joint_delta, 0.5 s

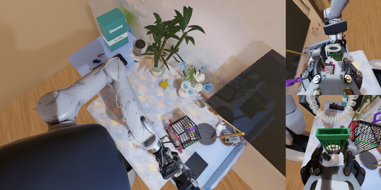R joints 15 -33 -46 -85 -69 -40 -60, 353 -164 213, -17 94 -30, 96 23 16, 68. L joints 11 -61 2 -119 44 12 -24, 334 -158 312, 32 -88 -35, -91 -18 -37, 43. Camera 230 -11 1020, 15 33 -93, 91 -41 0

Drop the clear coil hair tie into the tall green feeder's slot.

R500500500500500500500484 L523497494508515504511487
